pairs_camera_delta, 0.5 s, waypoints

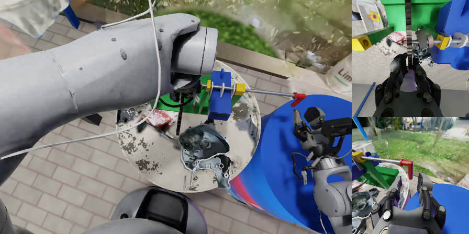R 382 -17 603, -15 -90 41, 99 -13 8, 41. L 21 -67 577, 2 18 98, 99 11 -4, 10. Camera 805, 0 -28 -96

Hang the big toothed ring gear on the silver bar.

R: position x=+0 y=+0 z=+0 rotation rx=+0.0 ry=-0.1 rz=+0.0 grip=+1 | L: position x=+4 y=+5 z=+11 rotation rx=-0.1 ry=+0.5 rz=+0.5 grip=-10
